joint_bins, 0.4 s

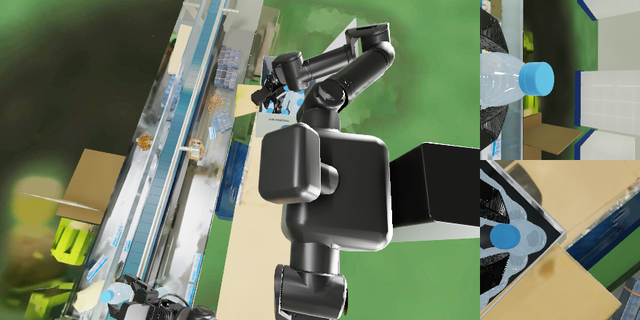R joints 80 -48 -45 -138 -2 49 49, 106 -476 185, 3 4 -100, 73 -68 -1, 39. L joints 6 36 9 -118 42 40 9, 556 350 314, 91 -5 -40, -6 -100 1, 62. Camera 161 167 1242, 5 -33 -94, -99 -14 0

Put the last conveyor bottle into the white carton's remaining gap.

142 142 92 106 128 133 155 106 107 134 154 99 167 182 150 58
